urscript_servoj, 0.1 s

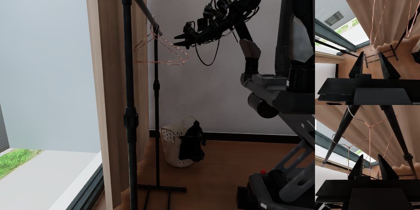R joints 33 125 -59 -61 -13 48, 485 -55 453, 93 34 -13, 17 -71 -68, 39. L joints -39 98 -45 -17 40 2, 356 176 439, 85 7 -52, -14 -92 -37, 41. Camera 360 1087 361, 20 -95 -24, -98 -20 -1
servoj([0.5821, 2.1774, -1.0276, -1.0626, -0.2296, 0.8459]) # right
rq_move(147) # right
servoj([-0.6886, 1.7166, -0.7798, -0.2942, 0.6896, 0.0301]) # left
rq_move(142) # left

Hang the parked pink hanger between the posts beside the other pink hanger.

halt
